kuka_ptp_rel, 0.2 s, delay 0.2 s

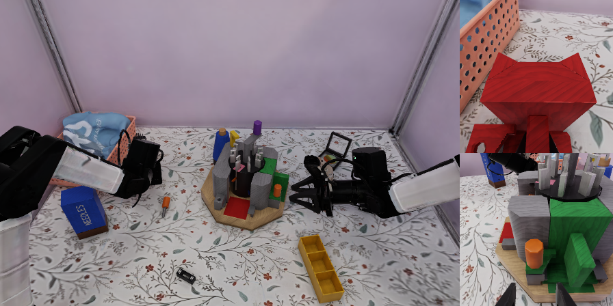R joints 20 106 45 28 -52 -25, 348 -141 102, 26 91 -32, 96 -27 0, 35. L joints -23 116 60 15 -32 -20, 481 280 51, 81 20 -55, 21 -98 -4, 14. Camera -171 12 679, 76 2 -65, 2 -100 0

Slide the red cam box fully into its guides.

R: GRIP(35.5)
L: PTP_REL {A1 -5.56, A2 -5.92, A3 -0.72, A4 -5.93, A5 -0.75, A6 -1.29}
L: GRIP(0.0)
